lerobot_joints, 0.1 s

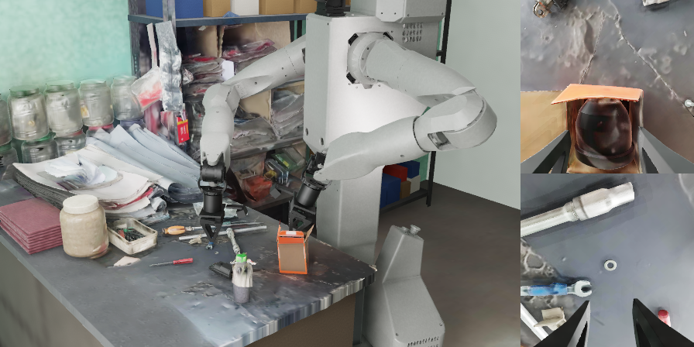R joints -63 -15 95 81 25 -6 75, 522 112 59, 3 0 -100, 43 90 1, 34. L joints 27 86 -71 -136 91 32 -37, 328 277 127, 35 -14 -93, -39 -92 -1, 53. Camera 963 1763 885, -32 -88 -34, -94 34 0
{"right_j1.pos": -63.4, "right_j2.pos": -15.2, "right_j3.pos": 94.6, "right_j4.pos": 81.2, "right_j5.pos": 24.9, "right_j6.pos": -5.8, "right_j7.pos": 74.6, "right_grip.pos": 38, "left_j1.pos": 27.0, "left_j2.pos": 85.9, "left_j3.pos": -70.5, "left_j4.pos": -135.6, "left_j5.pos": 91.1, "left_j6.pos": 31.7, "left_j7.pos": -36.8, "left_grip.pos": 59}

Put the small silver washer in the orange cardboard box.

{"right_j1.pos": -62.1, "right_j2.pos": -14.9, "right_j3.pos": 94.9, "right_j4.pos": 80.5, "right_j5.pos": 25.0, "right_j6.pos": -5.1, "right_j7.pos": 74.3, "right_grip.pos": 37, "left_j1.pos": 26.2, "left_j2.pos": 86.0, "left_j3.pos": -71.2, "left_j4.pos": -136.0, "left_j5.pos": 91.9, "left_j6.pos": 30.4, "left_j7.pos": -37.1, "left_grip.pos": 61}
